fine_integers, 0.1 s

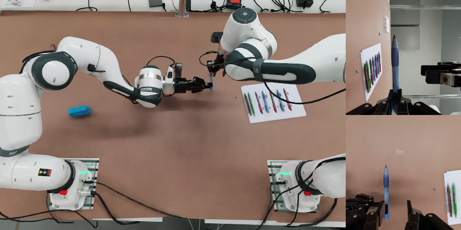R 443 -158 202, 2 0 -100, -1 -100 0, 40. L 413 -125 142, 0 -100 1, 1 1 100, 10. Camera -38 56 1038, 32 0 -95, 0 -100 0
44277,-15806,20230,31394,-166,322,4028,41289,-12482,14191,15643,34,-79,998

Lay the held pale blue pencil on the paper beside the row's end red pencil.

45085,-13822,19386,31383,-145,-118,4067,40988,-12304,14397,15695,-95,-114,0
